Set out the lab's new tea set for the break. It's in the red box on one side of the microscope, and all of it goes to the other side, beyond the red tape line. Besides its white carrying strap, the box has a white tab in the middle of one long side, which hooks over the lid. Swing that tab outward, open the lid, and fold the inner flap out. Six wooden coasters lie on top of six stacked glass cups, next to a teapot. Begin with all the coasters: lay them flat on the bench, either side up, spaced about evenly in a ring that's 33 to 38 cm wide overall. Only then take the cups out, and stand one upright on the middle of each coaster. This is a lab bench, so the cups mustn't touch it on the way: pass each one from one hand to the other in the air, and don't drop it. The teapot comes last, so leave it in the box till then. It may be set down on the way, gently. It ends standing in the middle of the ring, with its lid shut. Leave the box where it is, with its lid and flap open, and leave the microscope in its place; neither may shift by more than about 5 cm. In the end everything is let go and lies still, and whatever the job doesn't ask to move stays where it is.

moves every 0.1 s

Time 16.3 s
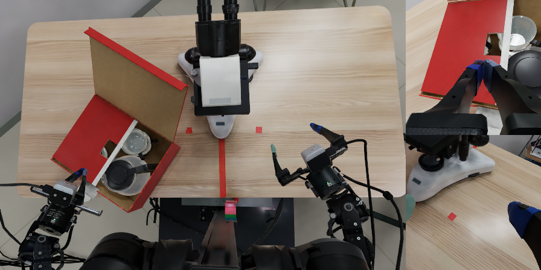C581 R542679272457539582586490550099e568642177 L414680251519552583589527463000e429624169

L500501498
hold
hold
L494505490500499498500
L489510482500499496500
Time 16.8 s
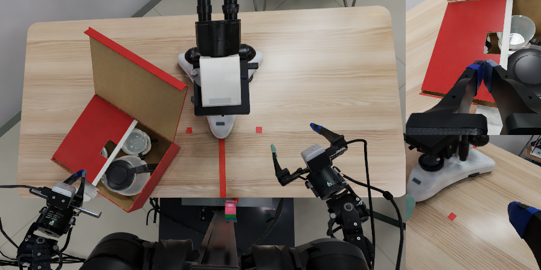C581 R542679272457539582586490550099e568642177 L413680249520551584589526463000e429625169

L483519475499498495500
L483524474499499493500
L487519481499499495500
L491523490498500496500e487505515
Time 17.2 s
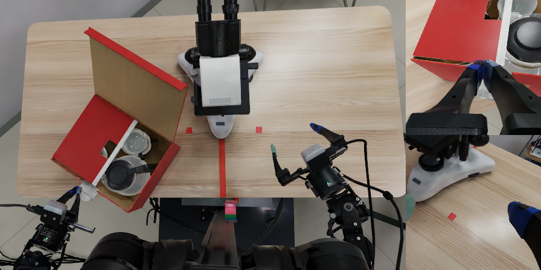C581 R542679272457539582586490550099e568642177 L408688240523550584592518464000e427626171

L496531495499501495500e485512521
L496526496498501498500
L499519501499500499500
L501517506500501499500
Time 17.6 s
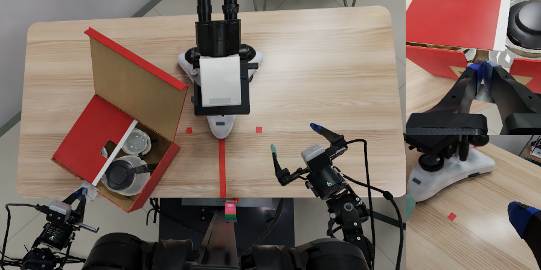C581 R542679272457539582586490550099e568642177 L408697239526549583592513463000e424631176

L505513514501501499500
L507507521502500499500
L507493520506500499500e495499505
L506482517509499499500e495492501
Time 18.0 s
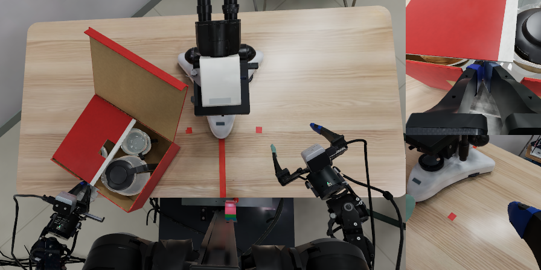C581 R542679272457539582586490550099e568642177 L410698245526545586593514465000e424634179

L501472515508499502500
L495465516508498503500
L484459520507497506500
L476458523504495508500
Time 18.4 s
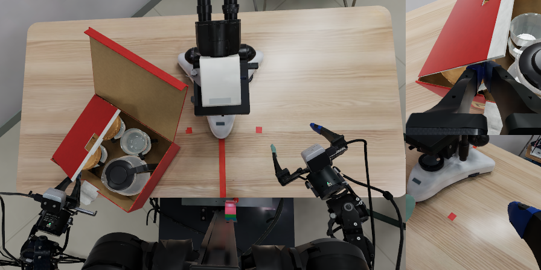C581 R542679272457539582586490550099e568642177 L405685251519539590593521471000e422628177

L474466523503494507500
L475475522503495506500
L474481520501494505500
L483487514501496503500
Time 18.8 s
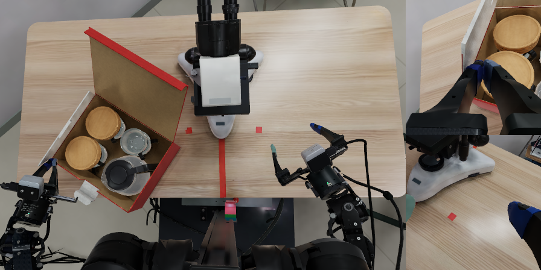C581 R542679272457539582586490550099e568642177 L395676258509538592593529479000e420625178

L481493515500495503500
L474497519499492504500
L469495523499491505500
L470503522497490506500
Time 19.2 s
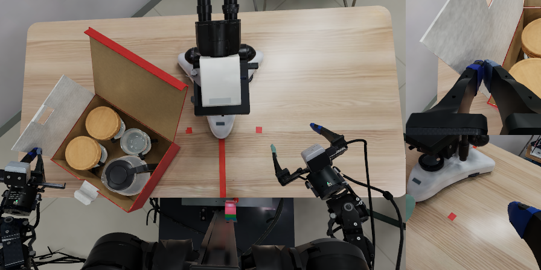C581 R542679272457539582586490550099e568642177 L385675265497541591593534488000e417626183

L470510521495489506500
L473513520494490505500
L475517518493490505500
L477522517492489504500
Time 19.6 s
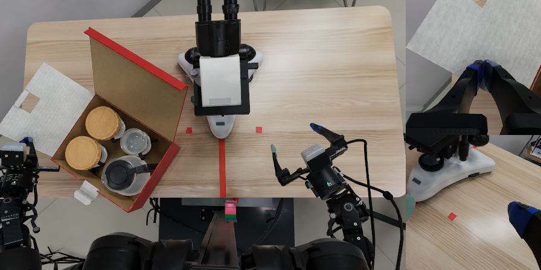C581 R542679272457539582586490550099e568642177 L374682272481549585592539498000e415630191

L481520514492491502500
L484516512493492502500
L486514510494493502500
L491511507496495501500
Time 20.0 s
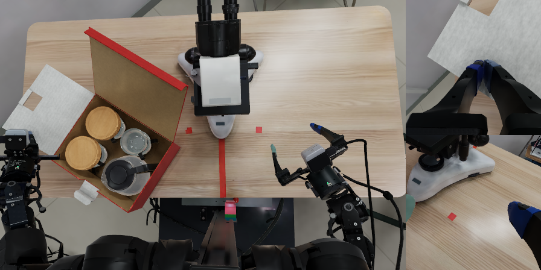C581 R542679272457539582586490550099e568642177 L369688276472557578591541503000e414633198

L498500502498498500500
L504494497497500500500
L510487494496502499500
L511479496497503499500
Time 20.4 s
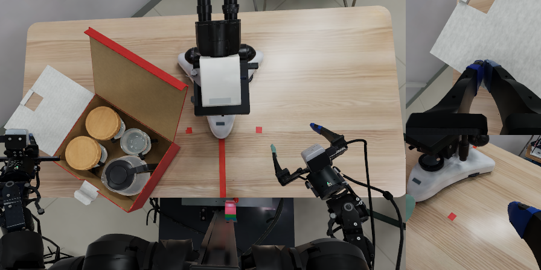C581 R542679272457539582586490550099e568642177 L371687274473561574592539501000e413631197

L507485499
L504495500
hold
hold
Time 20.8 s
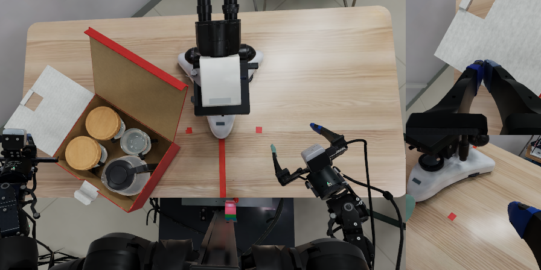C581 R542679272457539582586490550099e568642177 L372684274474562574592539499000e413628195

hold
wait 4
L509501503498499498540
L518503505495498496540
L530503508494498494540
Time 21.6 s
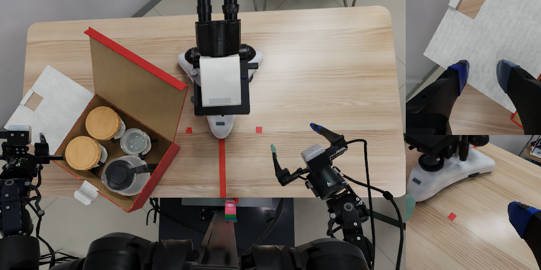C581 R542679272457539582586490550099e568642177 L376686274474567570593536500037e413628195

L535503509493497493540
L534502509494498493540
L533502510494499493540
L535504510493498492526
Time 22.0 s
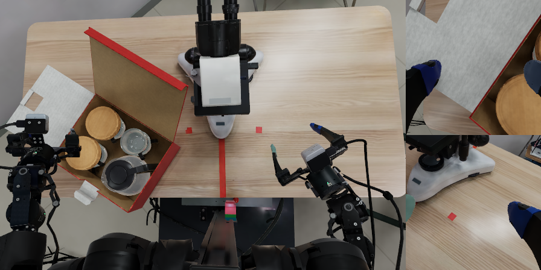C581 R542679272457539582586490550099e568642177 L389687277479576561597526502093e413629196

L535503510494498493511
L535503510494498493500
L535503510493497492500
L532502510494498493500
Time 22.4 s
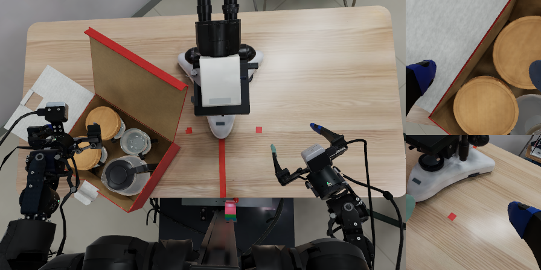C581 R542679272457539582586490550099e568642177 L402689280485584552599516504100e412631201

L520500508497499496500
L516502506497499496500
L517504504497498495500
L517504504497498495500
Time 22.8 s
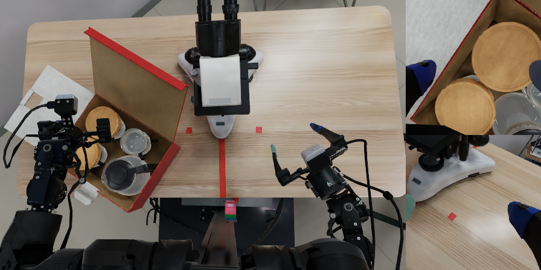C581 R542679272457539582586490550099e568642177 L409690282488587547599511505100e413633205

L514502504498499496500
L512501505499499497500
L511502504498499497500
L508502502
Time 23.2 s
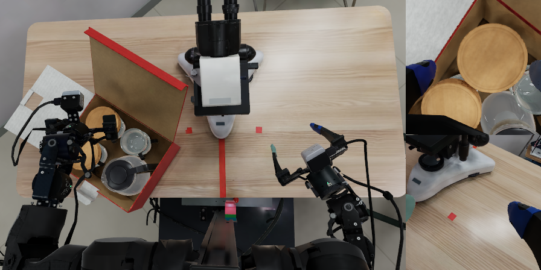C581 R542679272457539582586490550099e568642177 L413690283491589544600507506100e414635207

L506502502499499498500
L507503502498499497500
L508504503498499496500
L505503502498499498500
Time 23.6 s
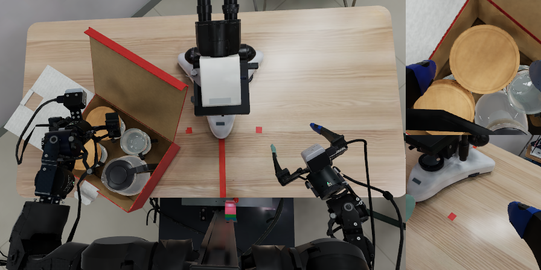C581 R542679272457539582586490550099e568642177 L415691284493591542600505507100e414636209

L503502501
hold
hold
hold
hold
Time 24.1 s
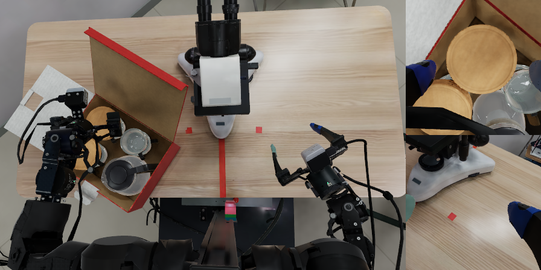C581 R542679272457539582586490550099e568642177 L416691284494591541600504507100e415637209

hold
hold
hold
L499503499498498500500
L499505499495497500500
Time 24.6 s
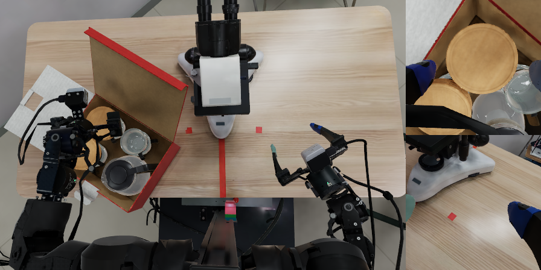C581 R542679272457539582586490550099e568642177 L416692284493592539600504509100e415638210

L500508499490495500500
L499510499488494500500
L500510501491495500500
L499510501494496500500
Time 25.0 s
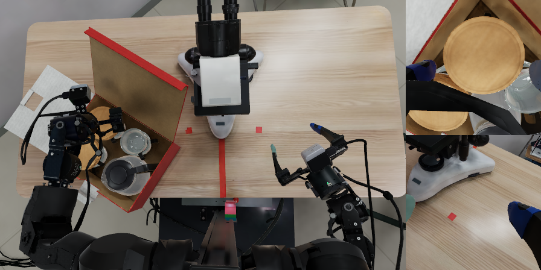C581 R542679272457539582586490550099e568642177 L415696283491596525599506515100e417640216

L500512500497498500500
L499514500
L500514500
L500514500
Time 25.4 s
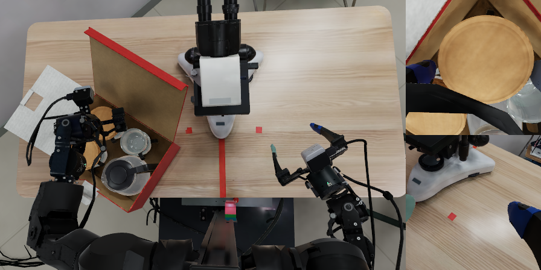C581 R542679272457539582586490550099e568642177 L415702283490597523598506517100e419643218

L500513500
L500513500
L500508500500500500485
L501503500500500499485
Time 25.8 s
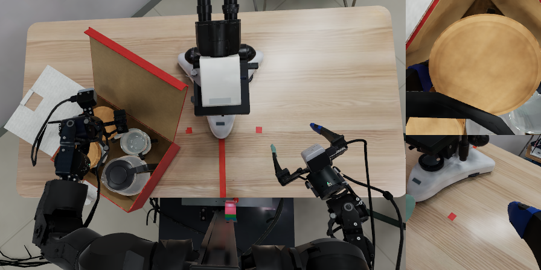C581 R542679272457539582586490550099e568642177 L415706283490597522598506517094e420644218

L500499501501501500491
L500500501500501500491
L500499501500501500491
hold
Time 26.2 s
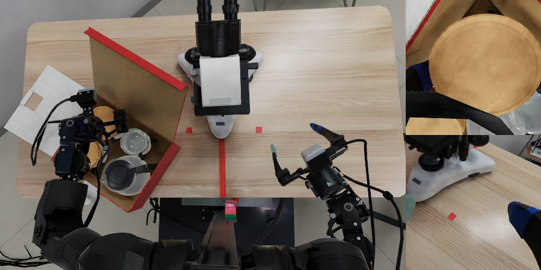C581 R542679272457539582586490550099e568642177 L415706283490597522598506517093e420644218

hold
L501493499
L502486498501502500490
L504482498502503500490
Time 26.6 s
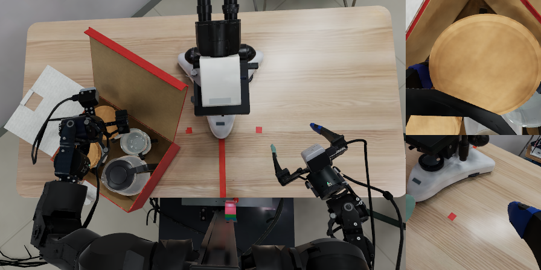C581 R542679272457539582586490550099e568642177 L417703283492597523599505514093e419643217

L501480496
L507476492502504501490
L511471489502507501490
L519473486503510501490
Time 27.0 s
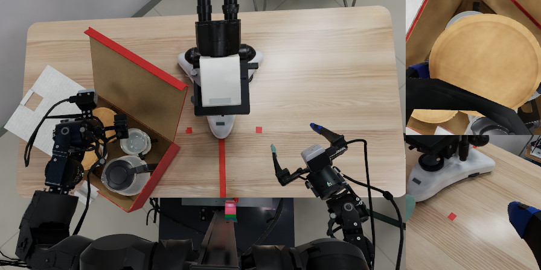C581 R542679272457539582586490550099e568642177 L421694279493596526600505507093e416639213

L525478484504511500490
L522486486502509499490
L523491487501510499490
L527493485501511499490
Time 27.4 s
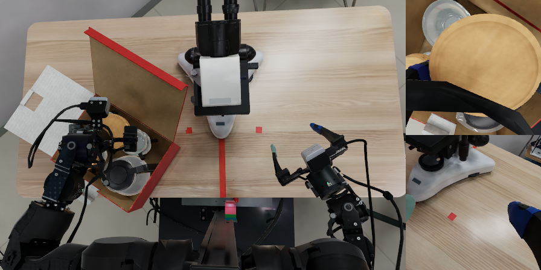C581 R542679272457539582586490550099e568642177 L430689273498596529600504494093e413635208

L533494482501512498490
L521495488501508499490
L522497489500508498490
L527498487500510497490
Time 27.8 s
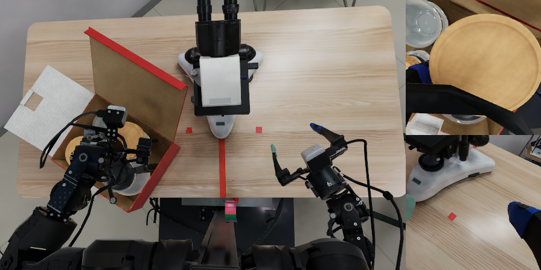C581 R542679272457539582586490550099e568642177 L440687268505595529598501481093e413633205

L534499483499512495490
L523500487499508497490
L523500488499507497490
L530502485498508496490
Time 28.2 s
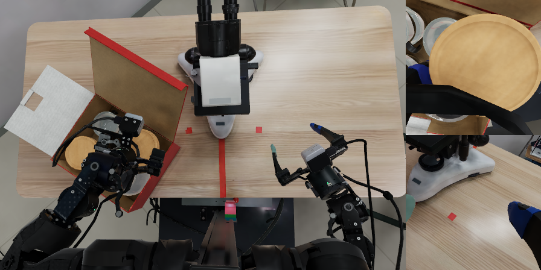C581 R542679272457539582586490550099e568642177 L450688263512596527595496469093e413634205

L537503482498510494490
L525501490499507495490
L525501491499505496490
L531501490499506497490
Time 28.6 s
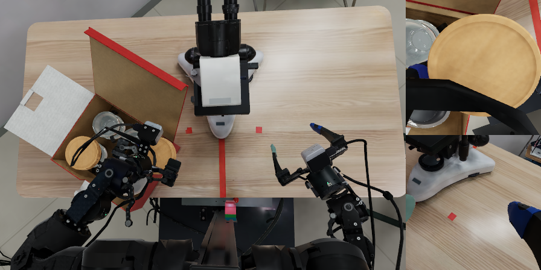C581 R542679272457539582586490550099e568642177 L461689258520595523591491461093e416638205

L539502486498507496490
L526500492500504497490
L525503494500503498490
L529507494500504500490
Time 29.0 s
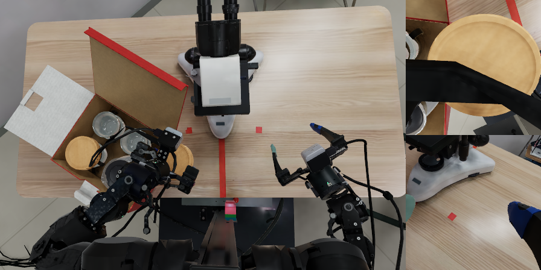C581 R542679272457539582586490550099e568642177 L473691255523595521589489455093e421645208

L537509490498505498490
L531516493499503500490
L527522496500502502490
L527526496499502503490
